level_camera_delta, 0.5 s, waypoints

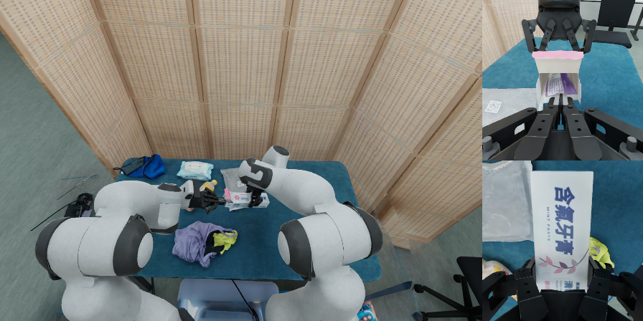R 50 963 601, -34 94 -8, 22 0 -98, 55. L -75 933 569, 88 44 19, 21 0 -98, 2. Camera 1146, 1 75 66, 100 -1 0

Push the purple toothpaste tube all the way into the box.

R500500500500500500460 L504502502500499500498
